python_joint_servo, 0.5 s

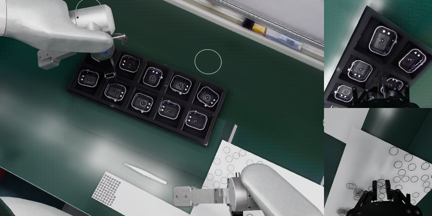R joints 82 63 -120 -117 -4 27 55, 282 -239 46, 0 0 -100, 86 51 0, 16. L joints -89 31 121 -83 89 -58 2, 432 175 61, 2 -2 -100, 78 63 1, 8. Camera 171 -111 953, 25 13 -96, 46 -89 0
right.servo_j([1.433, 1.097, -2.098, -2.047, -0.075, 0.473, 0.953])
right.gripper.move(0.016)
left.servo_j([-1.562, 0.538, 2.106, -1.448, 1.556, -1.007, 0.040])
left.gripper.move(0.008)

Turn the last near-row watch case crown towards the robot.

right.servo_j([1.436, 1.099, -2.097, -2.048, -0.075, 0.472, 0.956])
right.gripper.move(0.012)
left.servo_j([-1.694, 0.648, 2.355, -1.597, 2.162, -0.723, 0.515])
left.gripper.move(0.007)
